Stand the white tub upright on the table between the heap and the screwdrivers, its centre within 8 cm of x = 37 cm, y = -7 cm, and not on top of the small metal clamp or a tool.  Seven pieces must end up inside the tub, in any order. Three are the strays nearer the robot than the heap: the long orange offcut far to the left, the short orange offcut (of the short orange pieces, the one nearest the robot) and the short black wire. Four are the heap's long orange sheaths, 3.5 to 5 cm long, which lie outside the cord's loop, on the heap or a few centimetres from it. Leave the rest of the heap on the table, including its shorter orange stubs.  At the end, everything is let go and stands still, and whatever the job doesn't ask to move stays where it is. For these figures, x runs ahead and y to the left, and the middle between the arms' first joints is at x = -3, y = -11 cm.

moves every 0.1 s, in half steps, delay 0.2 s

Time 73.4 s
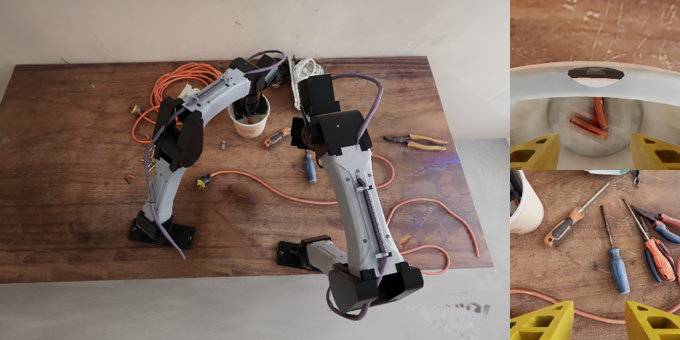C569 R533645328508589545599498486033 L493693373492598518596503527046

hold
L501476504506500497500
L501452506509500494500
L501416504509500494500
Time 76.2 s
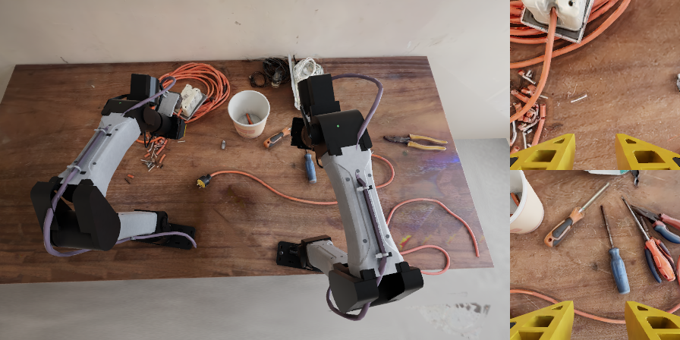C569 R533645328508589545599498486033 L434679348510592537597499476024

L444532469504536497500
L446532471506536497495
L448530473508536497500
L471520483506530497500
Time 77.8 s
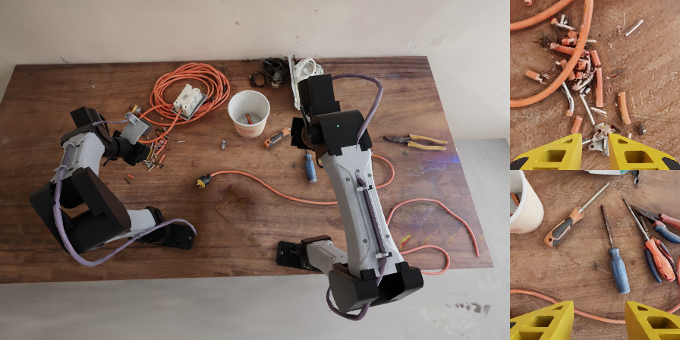C569 R533645328508589545599498486033 L410691338521589540584504446016

L510528500494502491500
L512522498494502491500
L510516498494500491500
L510516498494502491500
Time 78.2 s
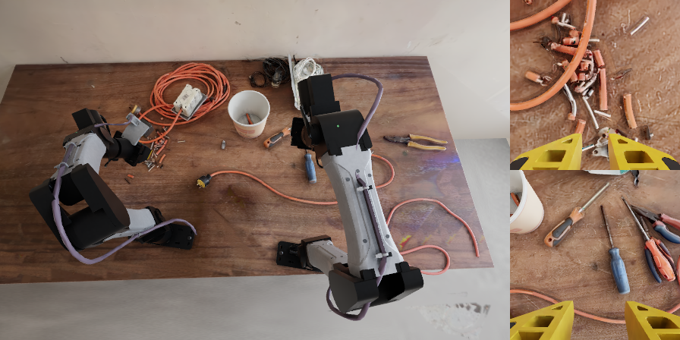C569 R533645328508589545599498486033 L409693339521589540584505446016

L510516498494502491500
L510516500494500491500
L508512501497500492500
L506504501
L504502501
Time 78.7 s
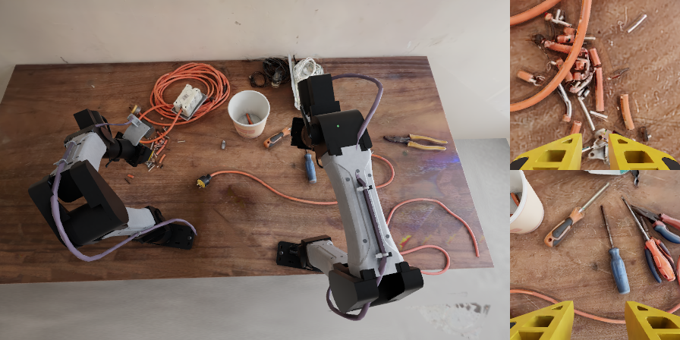C569 R533645328508589545599498486033 L410695338523589538584501446016

hold
hold
hold
hold
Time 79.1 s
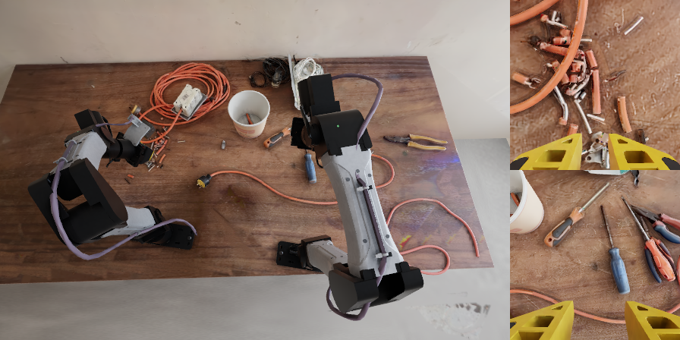C569 R533645328508589545599498486033 L411695339525589538584500445016

L506508509
L513514518
L522522522498496498500
L526528522
L519532515496494499500
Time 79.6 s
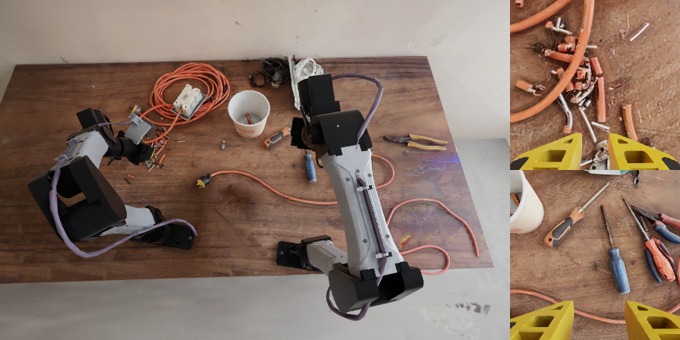C569 R533645328508589545599498486033 L412696342525588540584501445016

L512536508494494501500
L504536499494496503500
L499534496494496503500
L497528494494498503500
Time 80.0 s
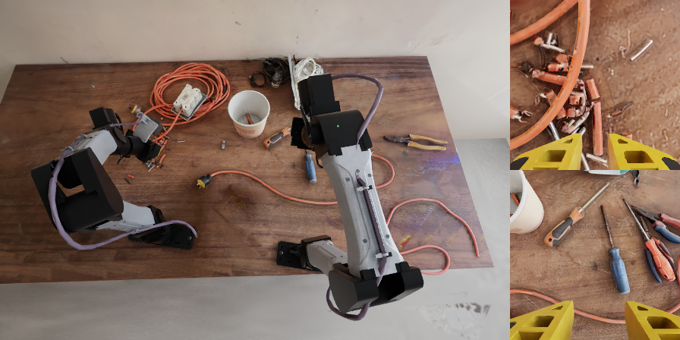C569 R533645328508589545599498486033 L415701345526588541584500446016

L497524494
L497518496
L497514496
L497508496
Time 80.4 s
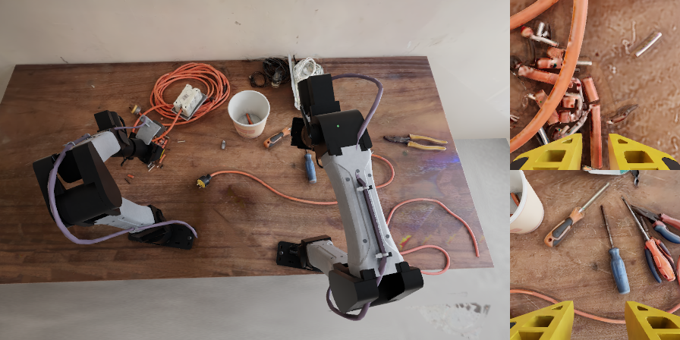C569 R533645328508589545599498486033 L415705345526588540585499447016

L497506496
L497506496
L497506496
L497504496
L496504499499500504495
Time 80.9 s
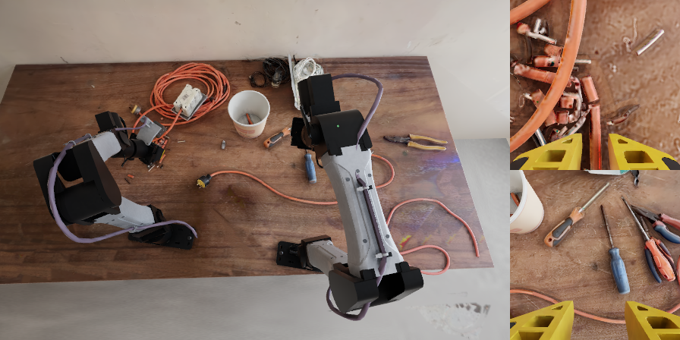C569 R533645328508589545599498486033 L415706344526588540585499447016

L498502498499500504495
hold
hold
hold
